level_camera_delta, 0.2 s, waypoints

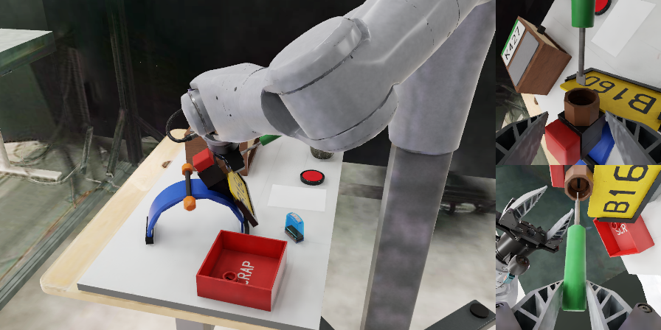R 87 427 924, -45 36 -81, 48 87 12, 20. L -52 470 874, 1 72 69, 45 62 -65, 56. Camera 680, 0 49 87, 100 0 0

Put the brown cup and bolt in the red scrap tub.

R499499500500500500480 L503503499500500499501
